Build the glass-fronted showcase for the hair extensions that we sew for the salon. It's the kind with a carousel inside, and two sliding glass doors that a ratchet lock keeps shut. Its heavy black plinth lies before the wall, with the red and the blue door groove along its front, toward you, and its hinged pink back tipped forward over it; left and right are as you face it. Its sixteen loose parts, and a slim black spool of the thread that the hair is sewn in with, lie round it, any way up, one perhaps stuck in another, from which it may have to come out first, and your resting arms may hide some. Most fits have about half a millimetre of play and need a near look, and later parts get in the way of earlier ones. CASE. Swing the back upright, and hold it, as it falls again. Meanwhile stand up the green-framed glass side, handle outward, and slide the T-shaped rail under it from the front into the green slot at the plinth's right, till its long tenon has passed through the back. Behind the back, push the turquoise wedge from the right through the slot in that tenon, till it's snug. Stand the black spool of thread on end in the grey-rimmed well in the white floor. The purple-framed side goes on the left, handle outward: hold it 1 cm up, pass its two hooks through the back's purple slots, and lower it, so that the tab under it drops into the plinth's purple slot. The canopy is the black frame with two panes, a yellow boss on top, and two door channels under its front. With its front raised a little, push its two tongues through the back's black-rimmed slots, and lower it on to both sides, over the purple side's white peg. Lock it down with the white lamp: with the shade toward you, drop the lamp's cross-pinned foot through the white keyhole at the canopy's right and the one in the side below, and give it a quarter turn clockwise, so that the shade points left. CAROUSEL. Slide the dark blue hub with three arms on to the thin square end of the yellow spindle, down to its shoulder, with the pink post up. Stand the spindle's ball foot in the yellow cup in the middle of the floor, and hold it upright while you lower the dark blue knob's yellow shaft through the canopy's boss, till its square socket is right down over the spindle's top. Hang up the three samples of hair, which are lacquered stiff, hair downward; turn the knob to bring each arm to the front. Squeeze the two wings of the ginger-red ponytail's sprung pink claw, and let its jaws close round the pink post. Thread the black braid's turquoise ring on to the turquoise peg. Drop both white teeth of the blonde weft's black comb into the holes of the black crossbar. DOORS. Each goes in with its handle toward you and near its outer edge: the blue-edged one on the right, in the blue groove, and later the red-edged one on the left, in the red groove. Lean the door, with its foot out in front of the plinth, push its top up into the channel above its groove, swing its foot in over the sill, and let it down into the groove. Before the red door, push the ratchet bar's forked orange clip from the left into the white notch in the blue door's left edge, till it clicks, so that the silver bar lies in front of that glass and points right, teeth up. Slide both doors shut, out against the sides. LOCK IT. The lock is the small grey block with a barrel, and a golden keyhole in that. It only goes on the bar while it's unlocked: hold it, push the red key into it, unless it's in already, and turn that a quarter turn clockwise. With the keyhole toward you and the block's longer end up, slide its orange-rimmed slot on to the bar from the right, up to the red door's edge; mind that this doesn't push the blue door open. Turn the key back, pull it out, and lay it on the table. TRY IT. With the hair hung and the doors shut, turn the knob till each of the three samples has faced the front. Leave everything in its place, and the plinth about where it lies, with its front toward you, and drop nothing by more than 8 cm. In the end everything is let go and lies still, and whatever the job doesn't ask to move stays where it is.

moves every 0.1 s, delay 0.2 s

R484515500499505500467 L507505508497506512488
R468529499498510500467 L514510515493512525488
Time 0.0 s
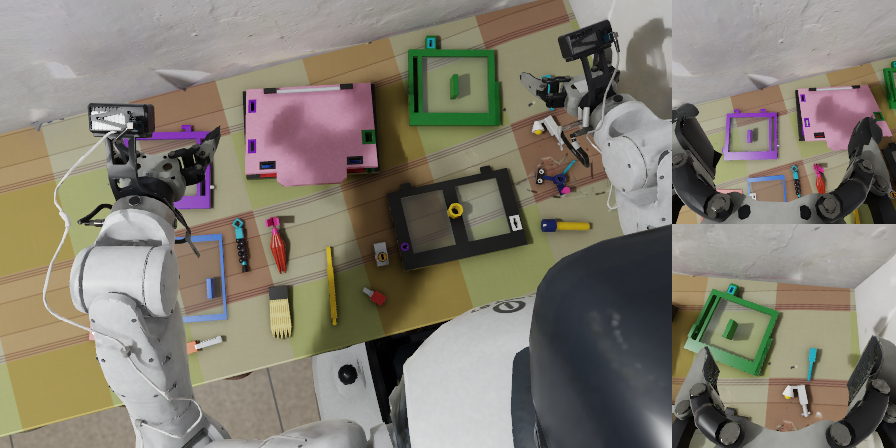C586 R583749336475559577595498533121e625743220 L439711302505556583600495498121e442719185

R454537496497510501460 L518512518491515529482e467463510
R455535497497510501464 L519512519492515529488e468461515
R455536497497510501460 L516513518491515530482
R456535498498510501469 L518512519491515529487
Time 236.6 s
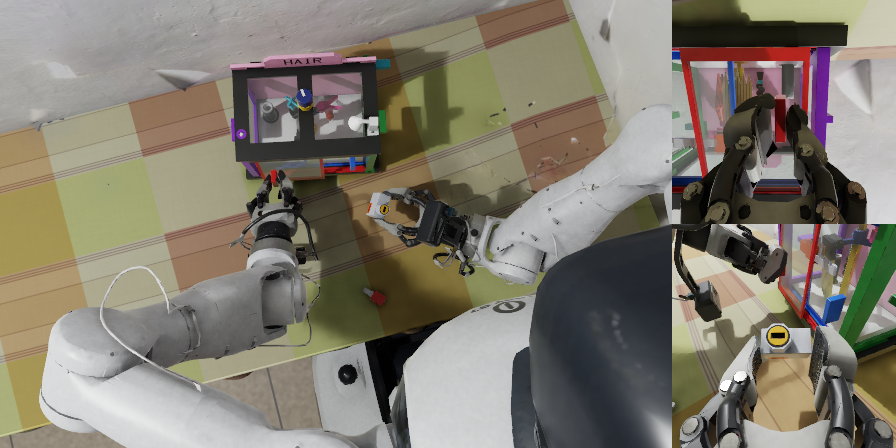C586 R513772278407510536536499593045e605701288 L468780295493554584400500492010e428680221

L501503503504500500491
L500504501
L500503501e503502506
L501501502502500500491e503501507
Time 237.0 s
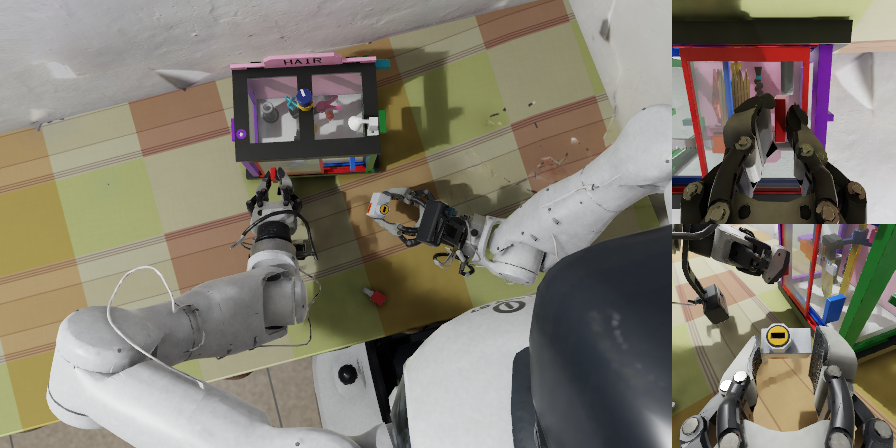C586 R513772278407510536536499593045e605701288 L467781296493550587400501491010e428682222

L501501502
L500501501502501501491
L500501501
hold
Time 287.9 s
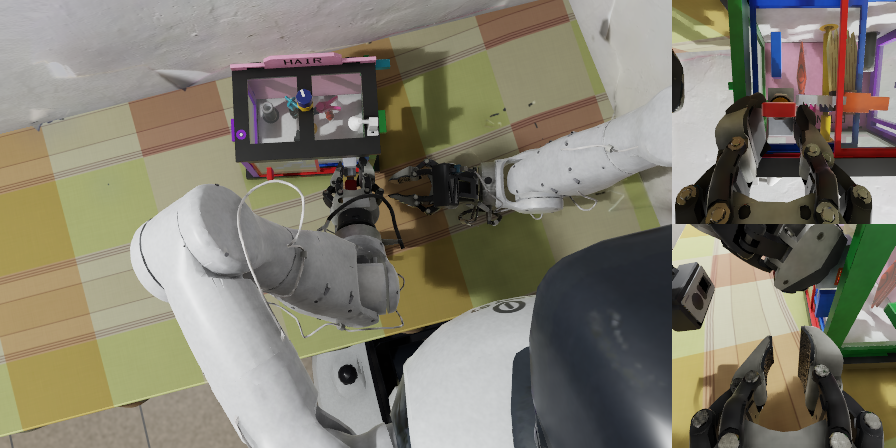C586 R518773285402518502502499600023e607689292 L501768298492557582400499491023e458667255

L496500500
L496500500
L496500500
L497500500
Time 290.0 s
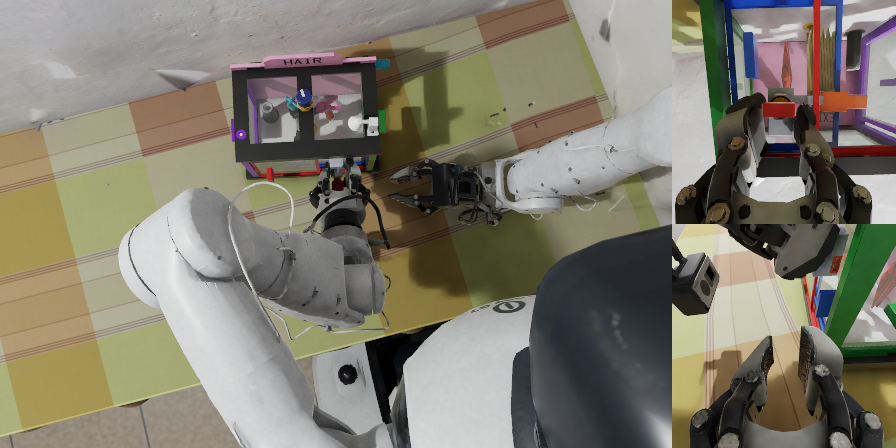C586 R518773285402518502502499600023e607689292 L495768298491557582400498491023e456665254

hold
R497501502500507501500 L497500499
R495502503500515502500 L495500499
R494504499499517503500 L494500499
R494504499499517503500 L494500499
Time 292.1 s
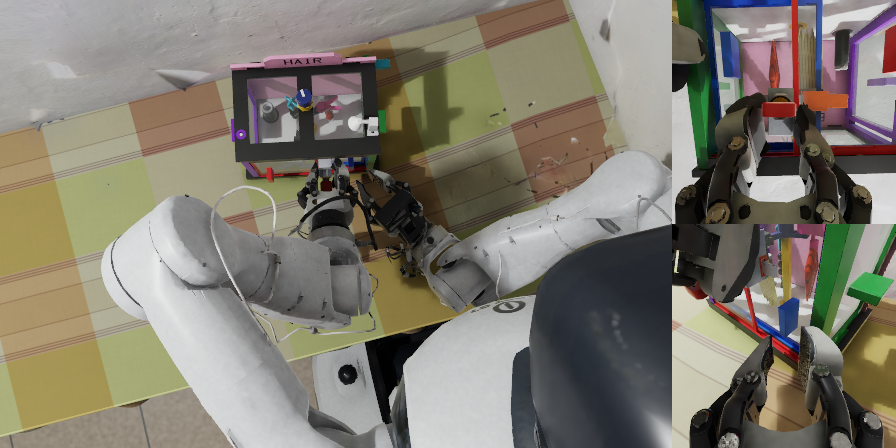C586 R505777292435509576576499565023e602721274 L490768297491557582400498491023e452664251

Le496502497
Le496502497
hold
hold
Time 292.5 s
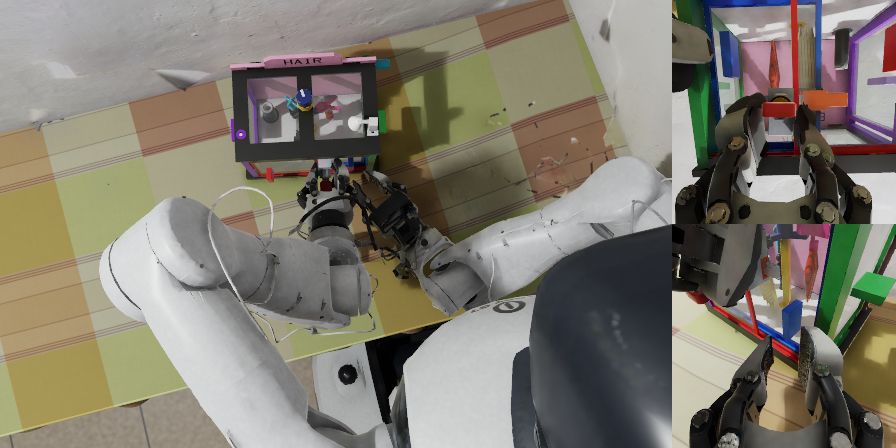C586 R504777292437509577578499563023e601723273 L490768297491556582400498491023e452664251

hold
R500501501500500500492
R500500501500500500492
R500500500500500500495
hold
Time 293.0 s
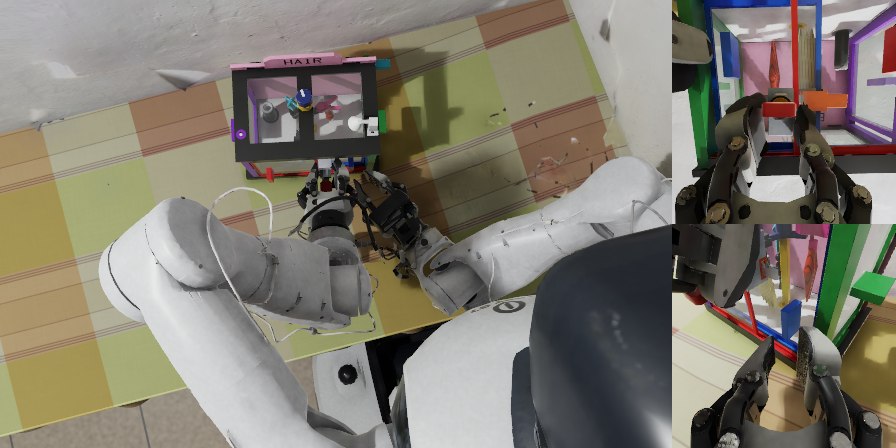C586 R505777292437509577578499563016e601723273 L490768297491557582400498491023e452665251

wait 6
R497501504
R495501506
R495500506
R495500506
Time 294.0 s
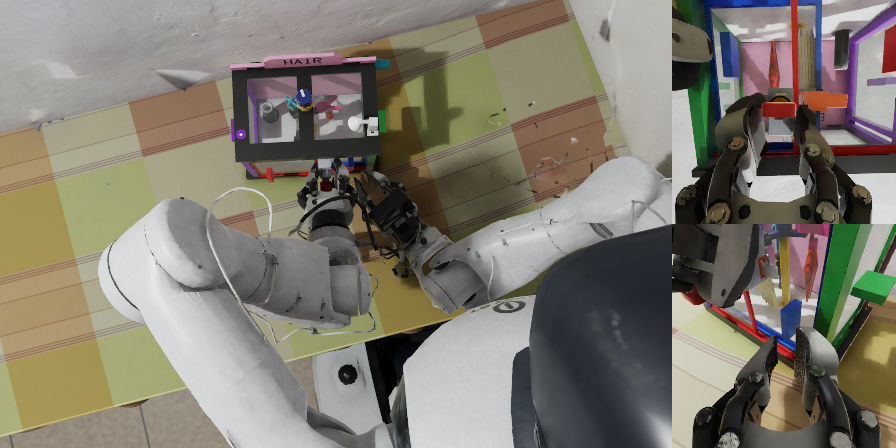C586 R504778293437510577578499563015e601723273 L490768297491557582400498491023e451665251

R495500506
R495500506
R498500504
R500499503
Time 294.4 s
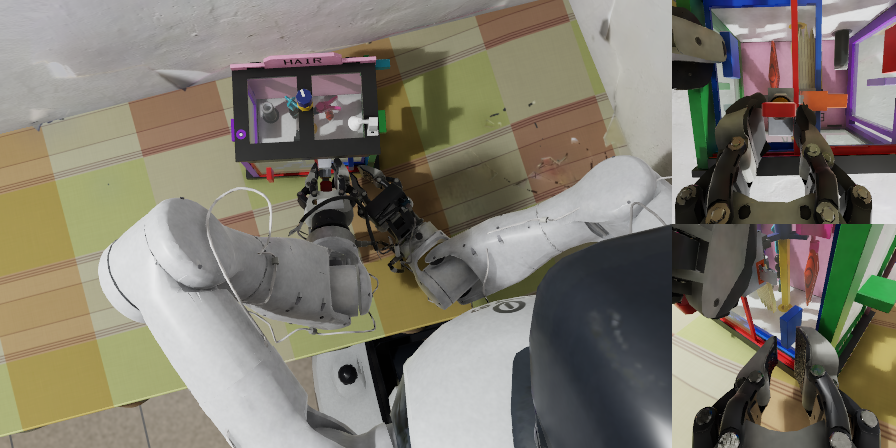C586 R502778295437509577578499563015e599722273 L490768297491557582400498491023e451665251

R501500503
R502500502
R502500502
R502500502
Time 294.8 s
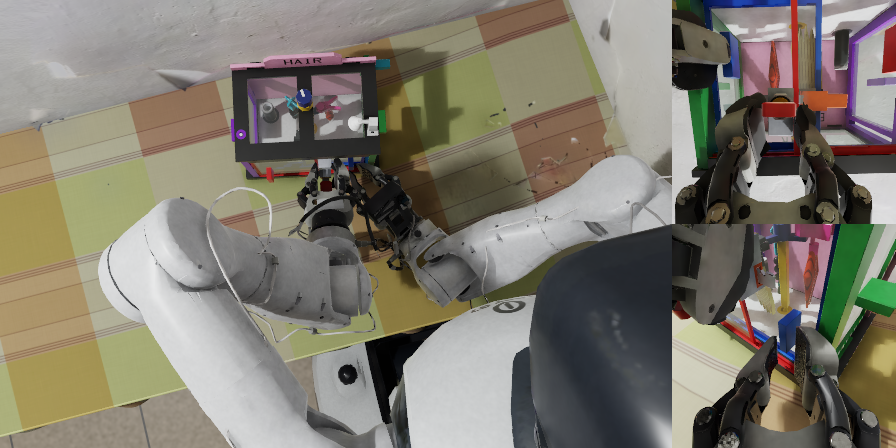C586 R502778296437509577578499563015e599722274 L490768297491557582400498491023e451665251

R501500502
R501500502
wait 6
R501500501
R502500502
R502500502
R502500502
R502500502
R502500502
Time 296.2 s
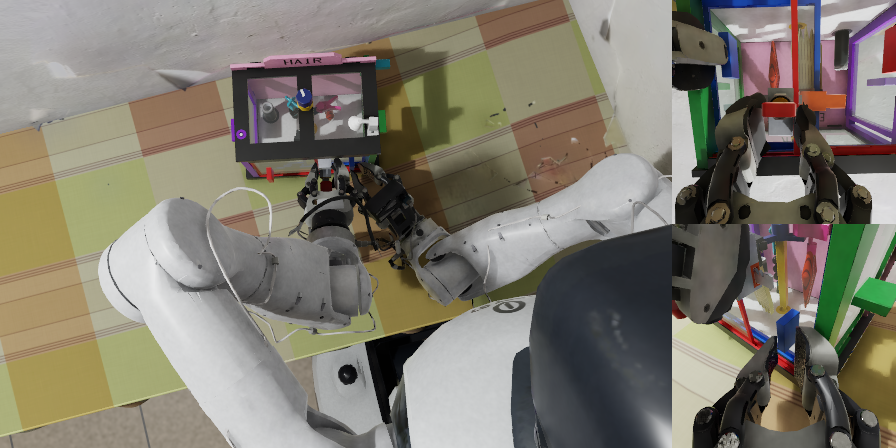C586 R503777296437509577577500563014e600721274 L490768297491557582400498491023e451665251

R502501502
R502501502
R502500502
R501500502
R501501502
R501501502
R501500502
R501500502
R501501502
R501501502
R501500502
R501500502 L500500500500500500514
R501501502 L500500500500500500514
R501501502 L500500500500500500511
R501500502
R501500502
R501501502
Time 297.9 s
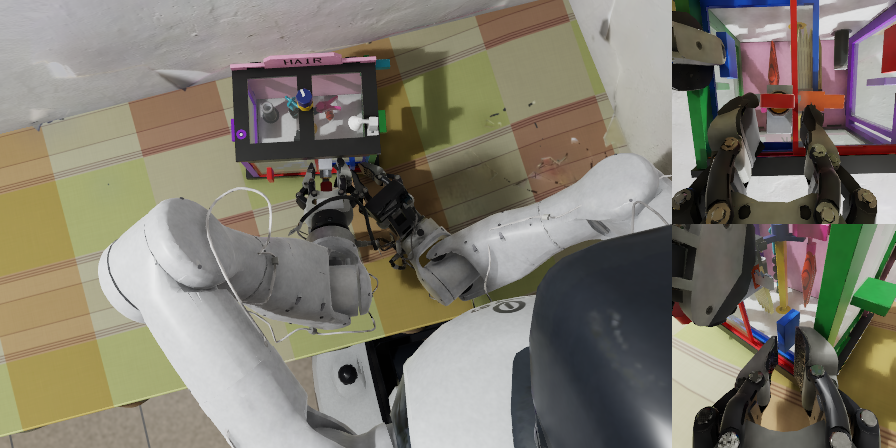C586 R503777296437509577577500563014e600721274 L490768297491557582400498491035e451665251

R501501502
R501500502
R501500502
R501501502
R501501502
R501500502
R501500502
R501501502
R501501502
R501500502
R501500502
R501501502
R501501502
R501500502
R501500502 L500502493499500501500
R501501502 L500504486
R501501502 L500504488
R501500502 L500506491495499502500
R501500502 L500506492493499504500
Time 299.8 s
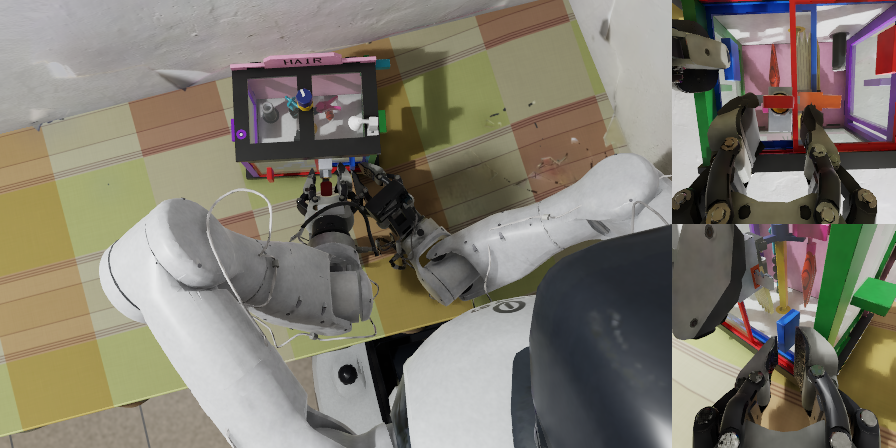C586 R503777296437509577577500563014e600721274 L490769294491557582400497491035e451666251

R501501502 L503503494494500503500
R501501502 L502502497497500501500
R501500502 L502501498498501501500
R501500502 L501503496496501502500e512492507
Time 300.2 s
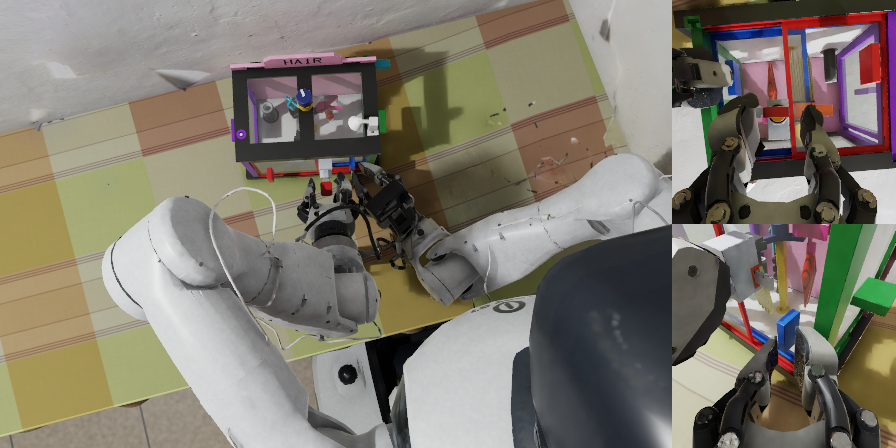C586 R503777296437509577577500563014e600721274 L490771291487563576401492490035e453665252

R501501502 L501503496495500503500e515490509
R501501502 L502502497495500503500
R501500502 L502503496495500503500
R501500502 L502501498497500502500
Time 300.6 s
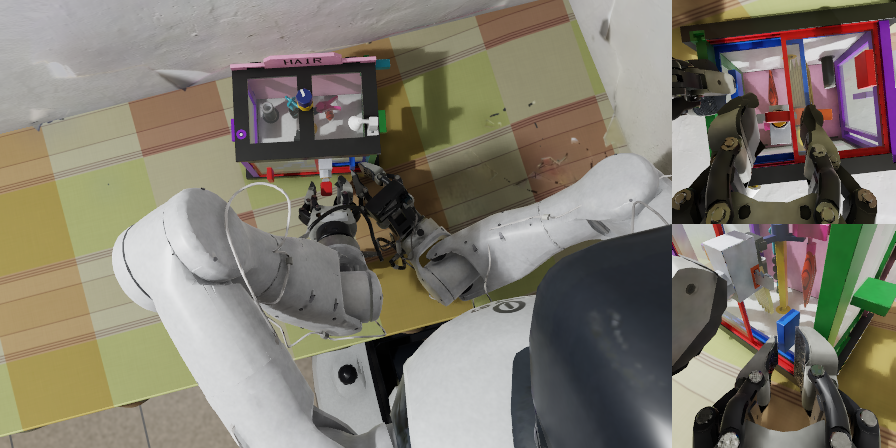C586 R503777296437509577577500563014e600721274 L490773288484568572401487491035e456662254

R501501502 Le510494505
R501501502 Le509495504
R501500502
R501500502
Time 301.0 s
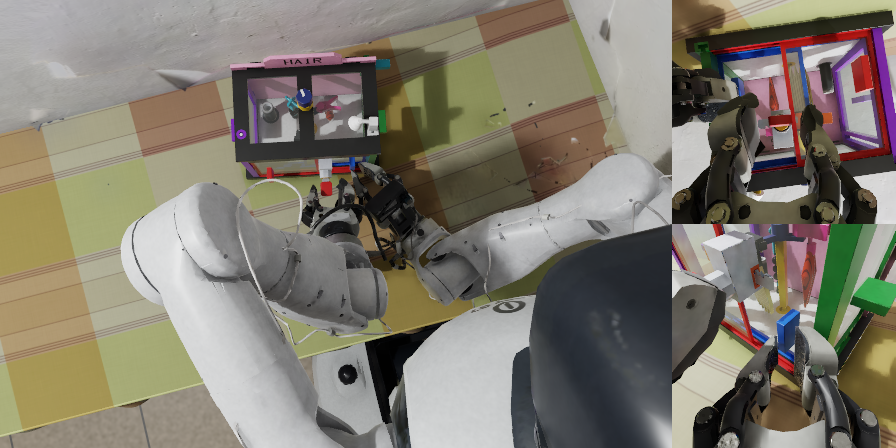C586 R503777296437509577577500563014e600721274 L490774288483570570402485491035e459661255

R501501502
R501501502
R501500502
R501500502
R501501502
R501501502
R501500502
R501500502
R501501502
R501501502 L500500500500500500464
R501500502 L500500500500500500464
R501500502 L500500500500500500478
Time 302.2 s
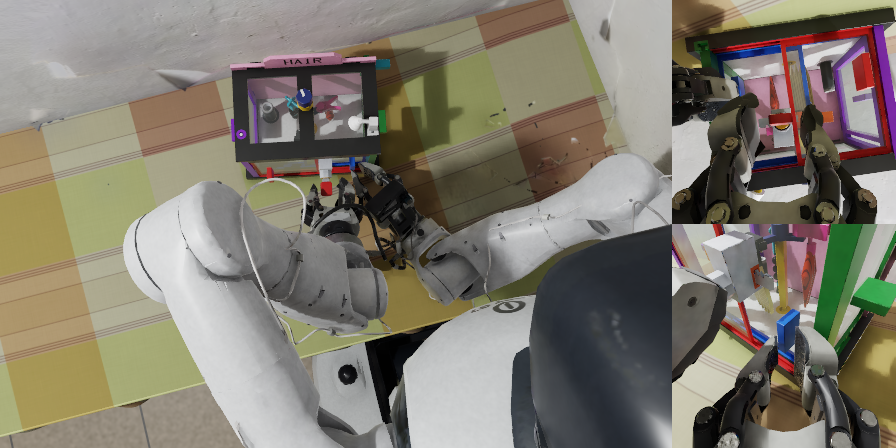C586 R503777296437509577577500563014e600721274 L490773288483569570402485491022e459661255

R501501502 L500500500500500500481
R501501502 L500500500500500500481
R501500502 L500500500500500500481
R501500502
R501501502
R501501502
R501500502
R501500502
R501501502
R501501502
R501500502
R501500502
R501501502
R501501502
R501500502
R501500502
R501501502 L500499500499502494490
R501501502 L501498500497503488490
R501500502 L500497500497502486490
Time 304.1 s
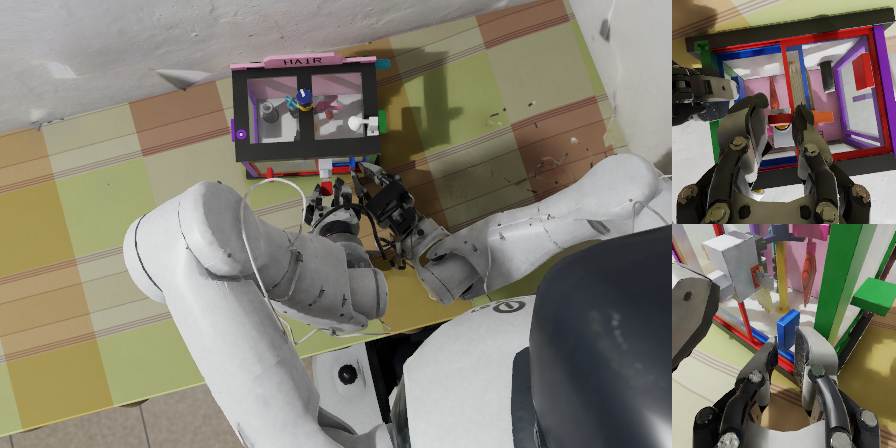C586 R503777296437509577577500563014e600721274 L491774288487570570401489493020e458659254

R501500502 L500497500499501485490
R501501502 L499498500500501485490
R501501502 L496500500500500486490
R501500502 L497500500501500487490
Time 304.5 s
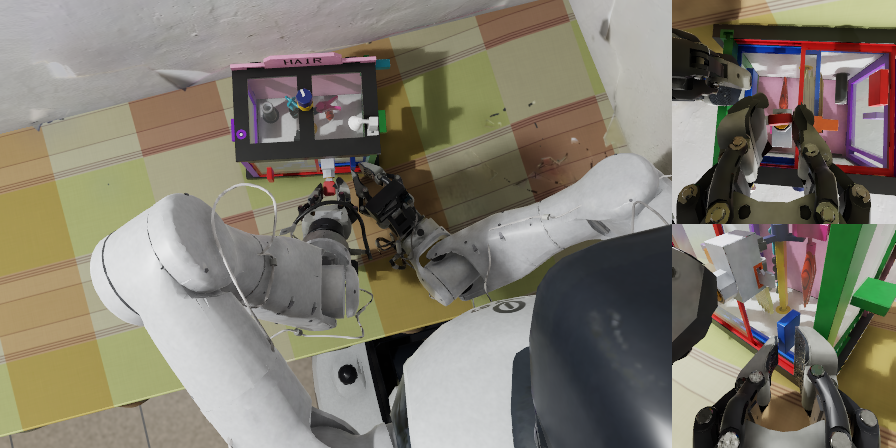C586 R503777296437509577577500563014e600721274 L493773287506573568401511496020e452654250

R501500502 L497500500501500487490
R501501502 L497501500501500486490
R501501502 L497501501501500486490
R501500502 L497501500501500486490e481508484
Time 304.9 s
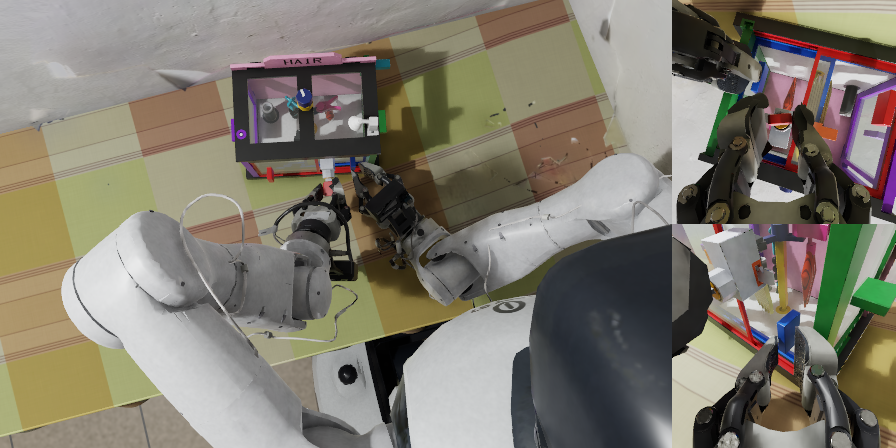C586 R503777296437509577577500563014e600721274 L494772288522570568405532498020e446654245

R501500502 L497501500501500486490e481510483
R501501502 L497501500500500485490
R501501502 L497502500500500486490
L496502500501500486490
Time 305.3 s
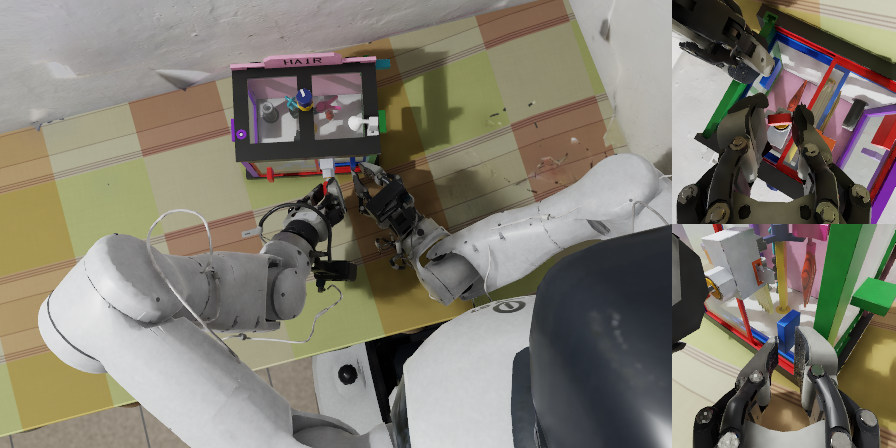C586 R503777296437509577577500563014e600721274 L495771288538562568415553499020e439657239

L496502500501500486490
L496502500501500486490
L497501501501500486490
L498502500501500486490
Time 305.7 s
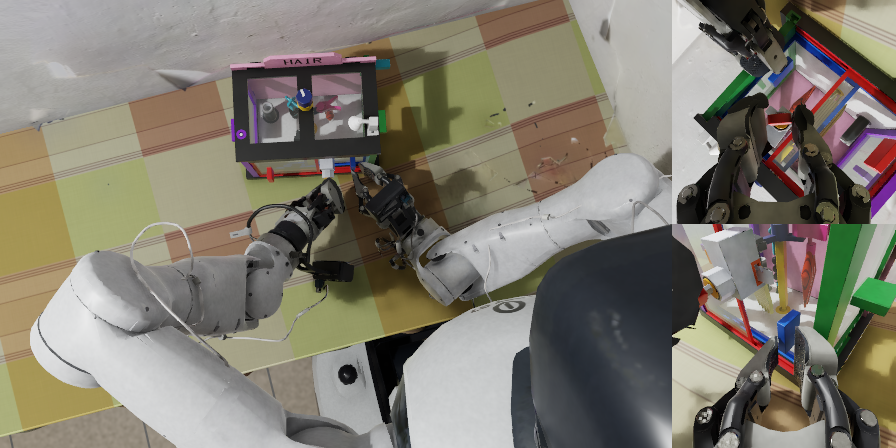C586 R503777296437509577577500563014e600721274 L496771287551552568429570501020e436663236

L498502500501501486490
L497502500501501486490
L497502501501500486490e492523486
L497502501501500492490e493516488
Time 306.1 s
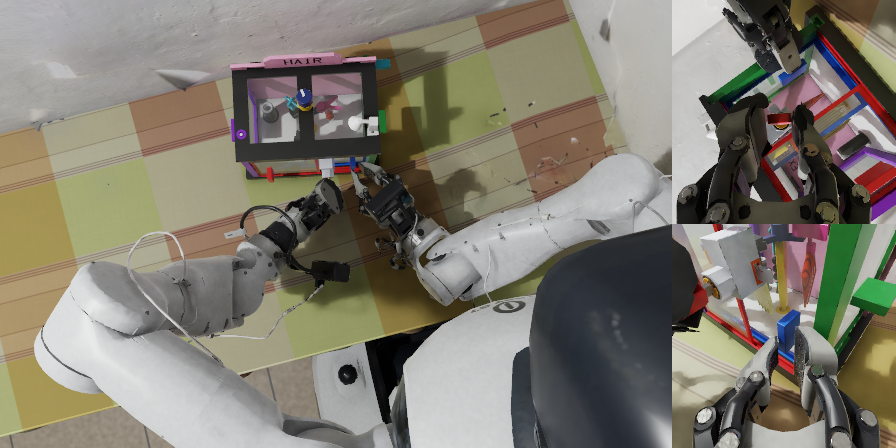C586 R503777296437509577577500563014e600721274 L496770287563538568446584502020e433669233

L497502500
L498501501
L498500501
L498500501
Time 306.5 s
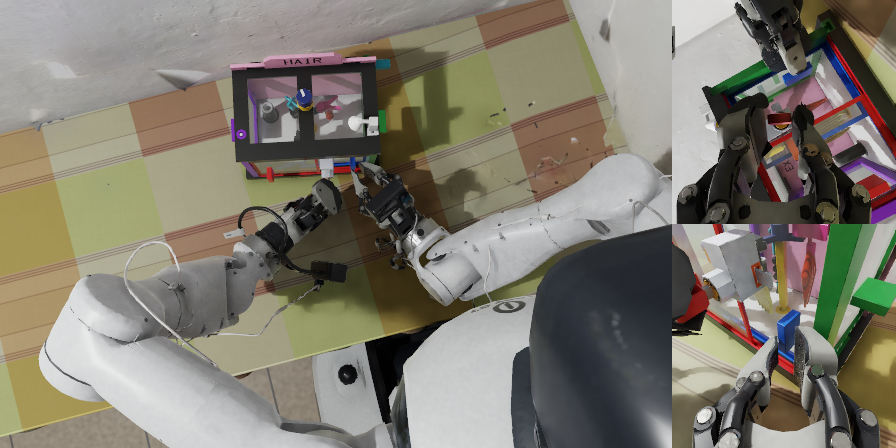C586 R503777296437509577577500563013e600721274 L496770287566533568452588503020e432674231

L498500501
L498500501
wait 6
L500501500
L502501500
L503500500
R501500502 L504500500e496502493
R501500502 L505500500e495503491
R501501502 L505498500
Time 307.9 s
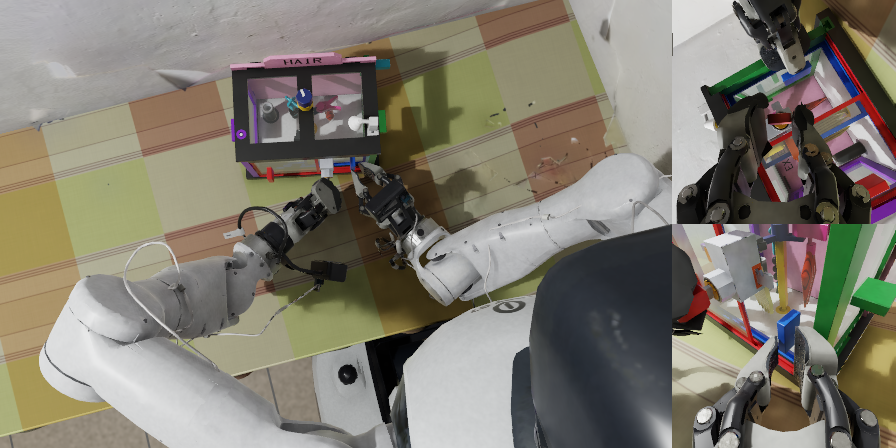C586 R503777296437509577577500563014e600721274 L496771288565534568452587503020e431674230

R501501502 L505498500
R501500502 L504499499
R501500502 L504499499
R501501502 L504498500
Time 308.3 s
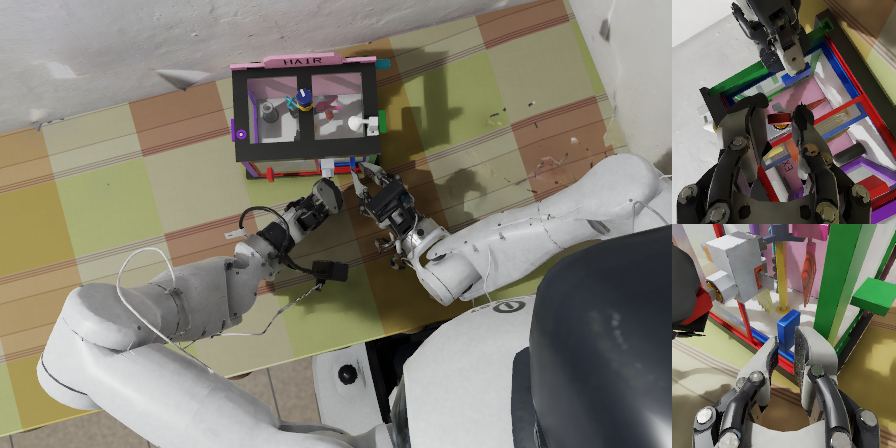C586 R503777296437509577577500563014e600721274 L497771288565534568452588503020e430675228

R501501502 L503499500
L502499499
L502500499
hold
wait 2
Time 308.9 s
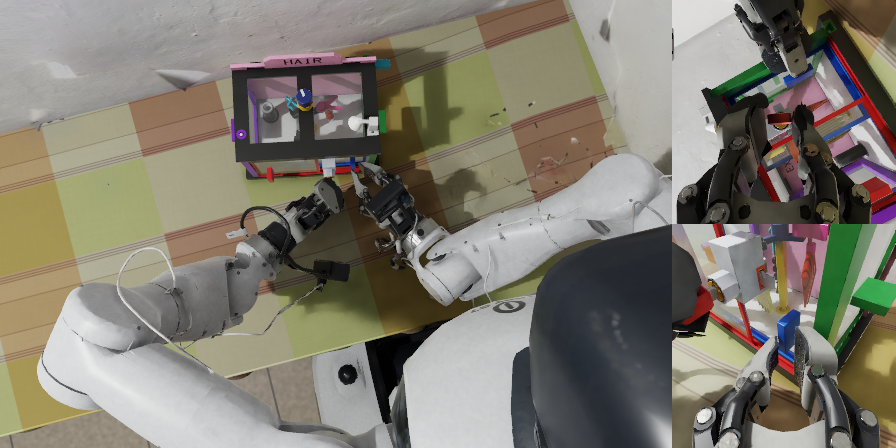C586 R503777296437509577577500563014e600721274 L497770288565533568452588503020e430674228

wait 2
R501500502
R501500502
R501501502 L500500500499499507490
R501501502 L499501500498499514490
L500499500498499515490
L500499500499499515490
L500499500499498516490
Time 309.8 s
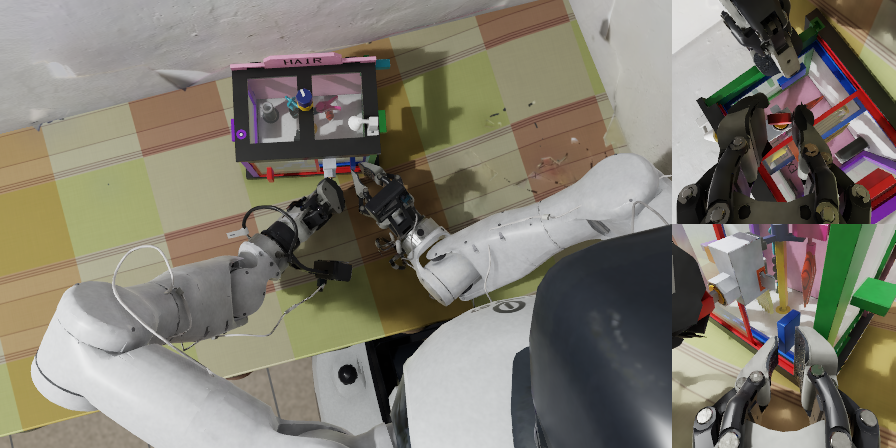C586 R503777296437509577577500563013e600721274 L497771288558544568438579501020e431670229

L500499500498498516490e500487499
L500498500498499515490e501488500
L500498500499498515490
L500499500499498515490
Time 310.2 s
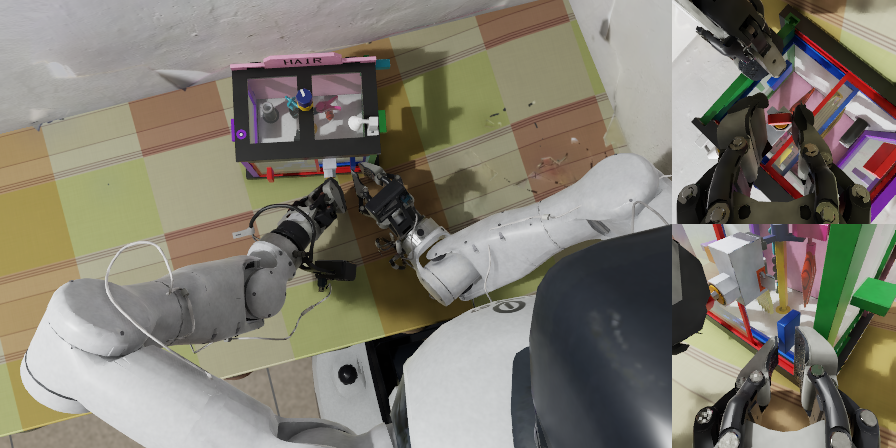C586 R503777296437509577577500563013e600721274 L496772288544558569421562498020e431664230

L500499500498499515490
L500499500498499515490
L500499500499499515490
L500499500499499516490
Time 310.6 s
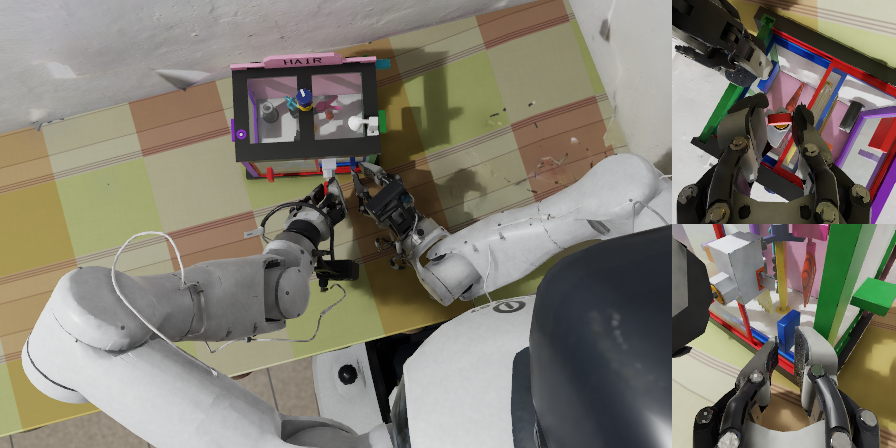C586 R503777296437509577577500563013e600721274 L495773288528567568409542496020e434661234

L500499500498498516490
L501499500498498515490e508504511
L501499500499499515490e508507511
L501499500499499515490
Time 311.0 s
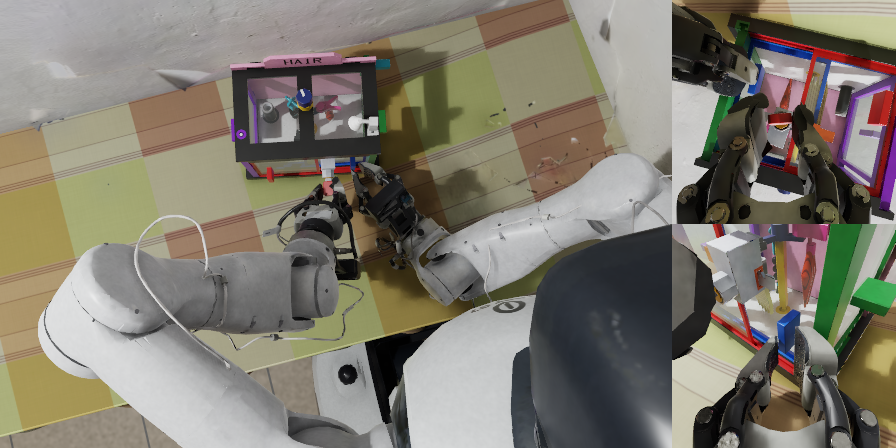C586 R503777296437509577577500563013e600721274 L493773288509573567402519493020e439660240

L502500500498499515490
L502500500499500508490
L501499500
L498500499e508491506
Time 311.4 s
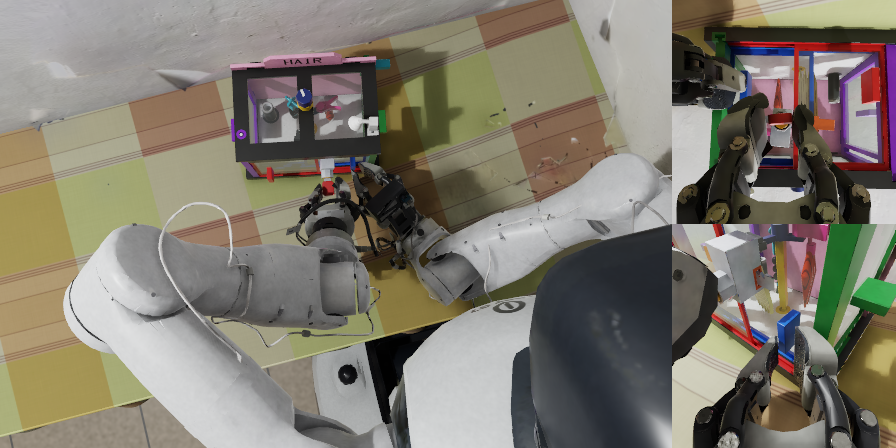C586 R503777296437509577577500563013e600721274 L492773287494575566400500491020e443662244

L497500499e509490507
L496499500
L495500500
L496500499
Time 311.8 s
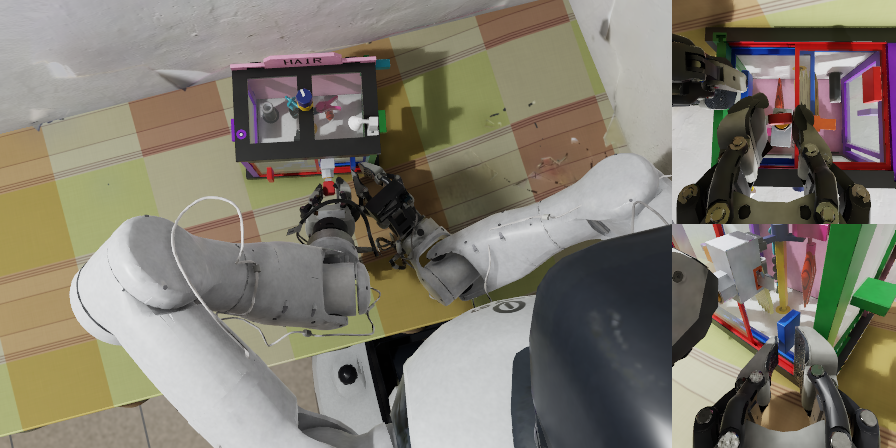C586 R503777296437509577577500563013e600721274 L492773288495574567400500492020e445661246

L497500499
L498500500e503497502
Le503497502
hold
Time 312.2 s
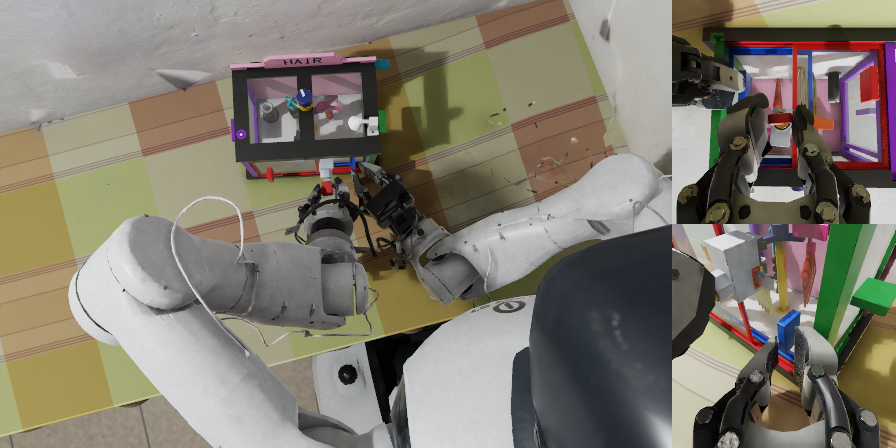C586 R503777296437509577577500563013e600721274 L491773287495574567400500491020e446660246

hold
hold
hold
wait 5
L500500500501500495490
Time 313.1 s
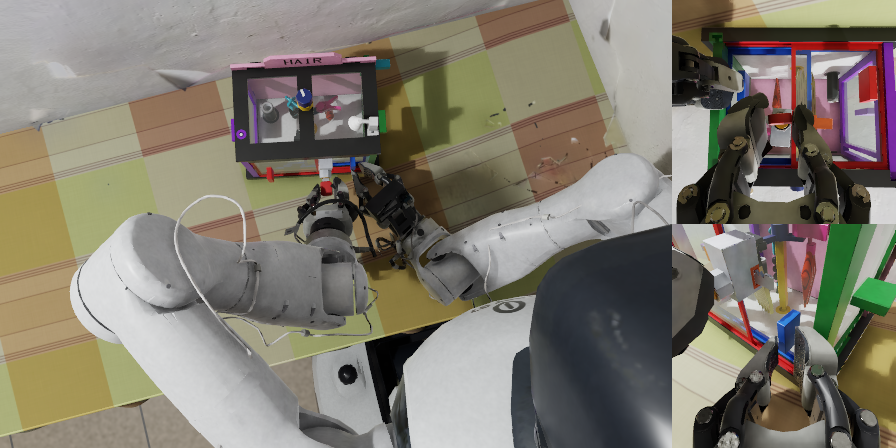C586 R503777296437509577577500563013e600721274 L491773287494574567400500491020e445659245

L500500500501500489490
L498500500501500487490
L497500501501501488490
L498500500501501488490
L498499500502500488490
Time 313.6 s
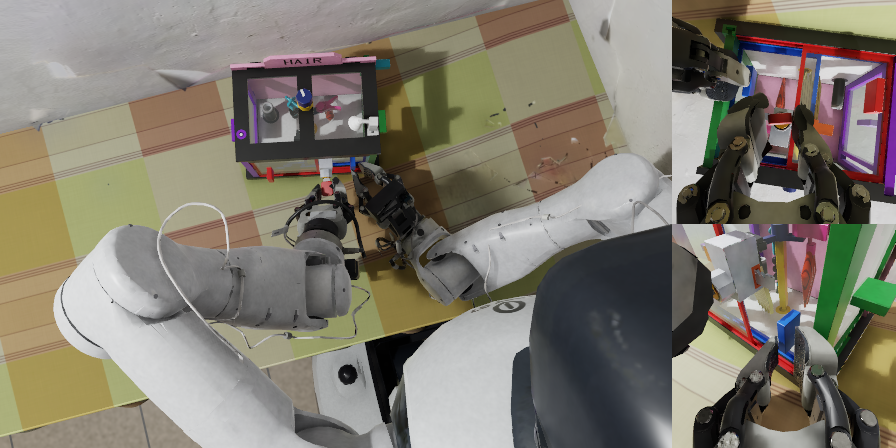C586 R503777296437509577577500563013e600721274 L492773287508573567402518493020e442658242

L498500500502500488490
L499500501501500488490
L499501501501500488490
L498500501502501488490
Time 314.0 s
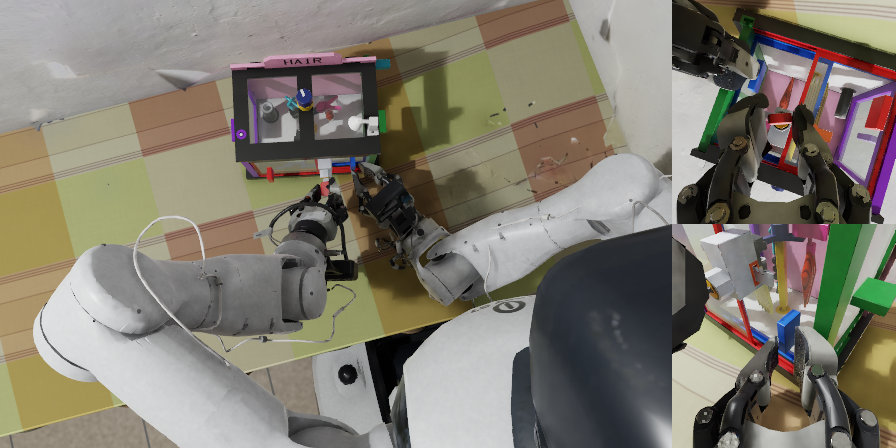C586 R503777296437509577577500563013e600721274 L493772287522569569407536494020e437658237

L498501500501501488490e488508484
L498501500501500488490e488510484
L499500500501500487490
L499500500501501487490
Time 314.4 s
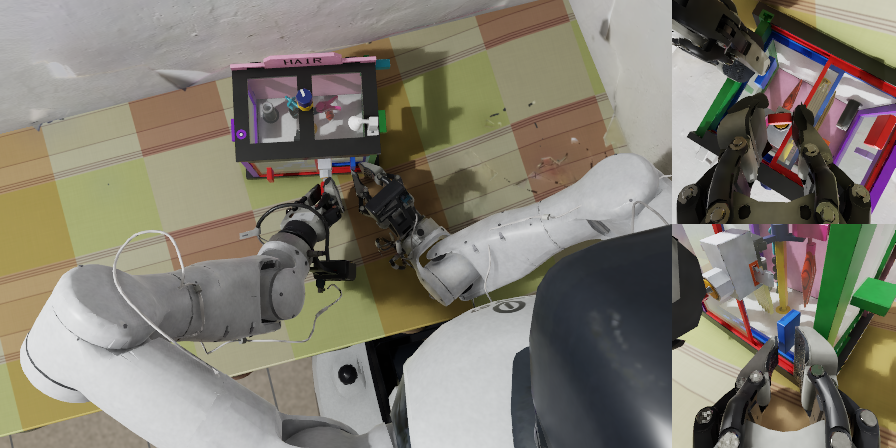C586 R503777296437509577577500563013e600721274 L494772288536563569415553496020e433661232

L499501500502501488490
L499502500502500488490
L499501500501500488490
L499501500501501488490
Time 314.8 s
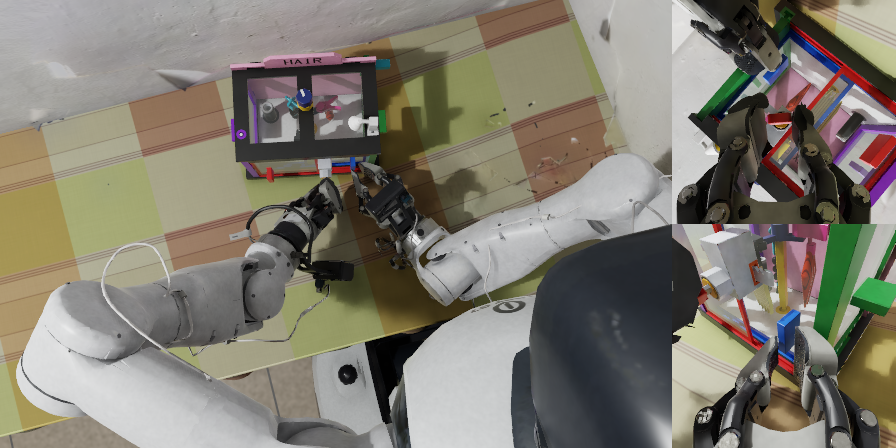C586 R503777296437509577577500563013e600721274 L494771288548553570427568498020e430665228

L500500500502501487490
L500501500502500487490
L499501500501500488490
L499501500501501488490
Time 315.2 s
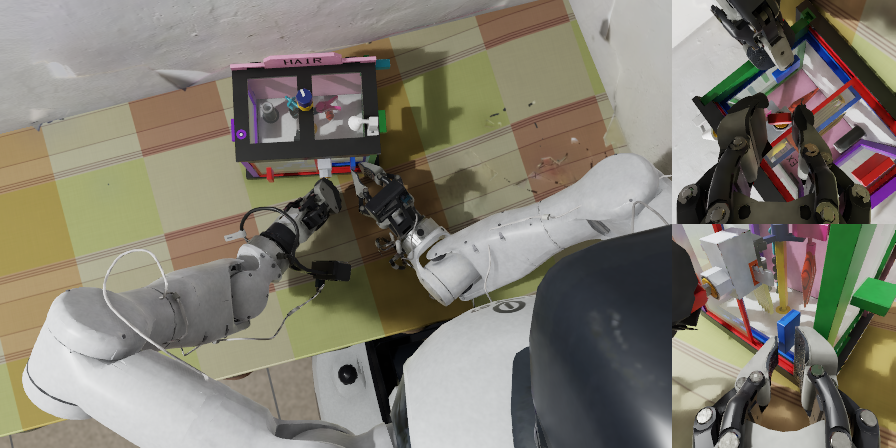C586 R503777296437509577577500563013e600721274 L495771288558542570442581500020e429671227

L500500500502501488490e497519491
L500501500502501488490e497521490
L499501500501500493490
hold
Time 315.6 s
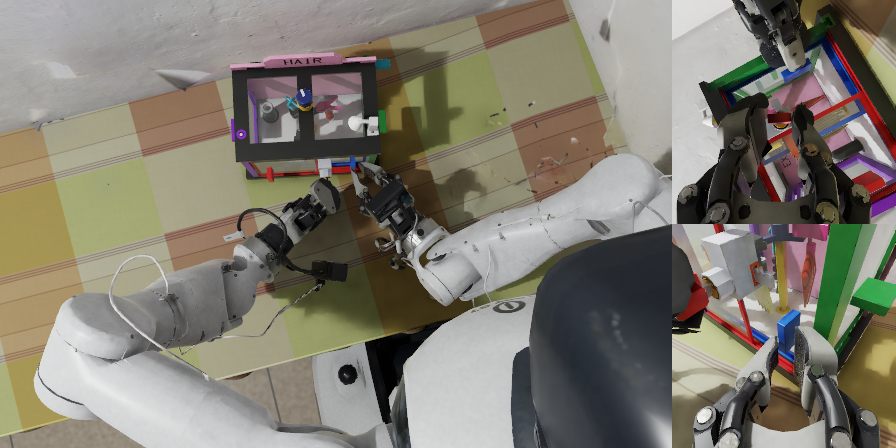C586 R503777296437509577577500563013e600721274 L495770288565529570458591502020e429676225

hold
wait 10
L500500500500501495490
L501500500500503491490
L501501500500502490490
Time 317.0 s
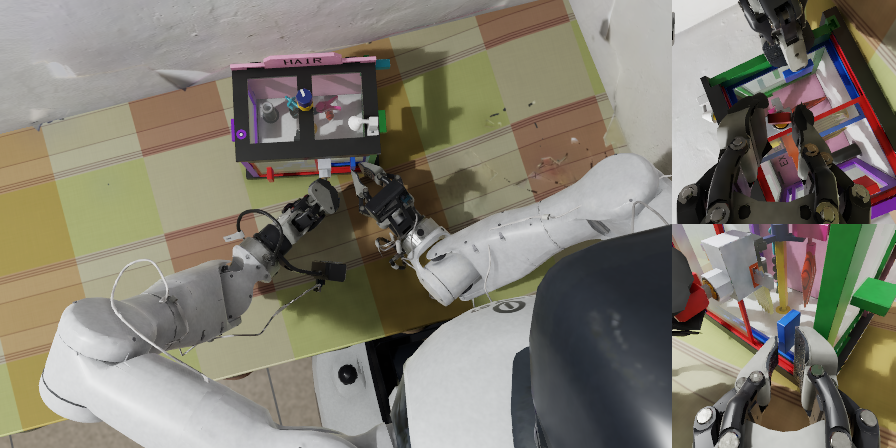C586 R503777296437509577577500563013e600721274 L495770288568525569463593503020e429681224

L501501500501501490490e498521485
L501501500501501491490e493528467
L499500500501500491490
L499500500501499491490
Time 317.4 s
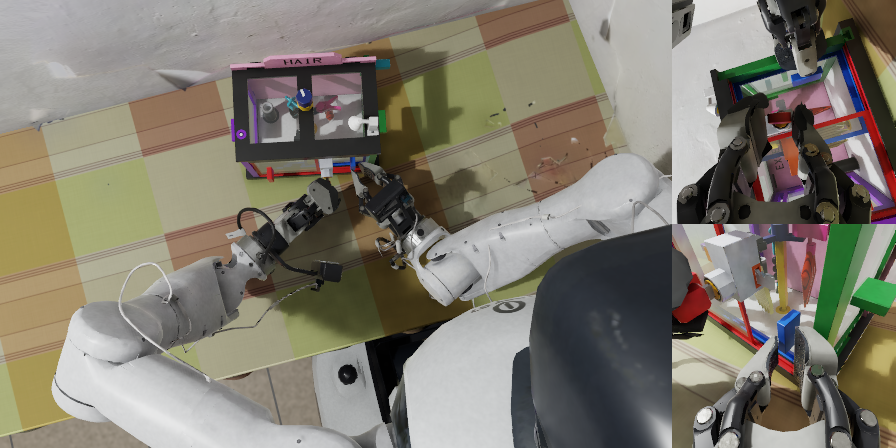C586 R503777296437509577577500563013e600721274 L496769287572516567475597504020e429687219

L500500500501499492490
L499500500500500493490
L499500500500500493490
L500500500501500493490
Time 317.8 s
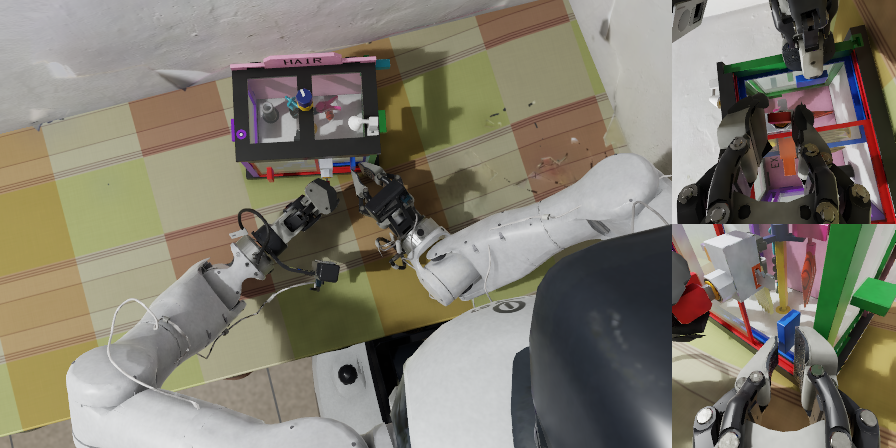C586 R503777296437509577577500563013e600721274 L496769287574507566487599505020e429699206

L500500501501499493490
L501500501501499494490
L501500501500500494490
L500499501500500493490
